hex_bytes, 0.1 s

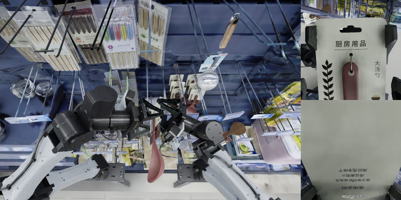R 13 516 259, -89 -35 31, 42 -88 21, 70. L 1 502 210, 87 46 18, 43 -88 19, 94. Camera 1707, -1 87 49, 100 1 0

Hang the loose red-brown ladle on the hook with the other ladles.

80080080080080080055F7F880381D8047FE8090AB
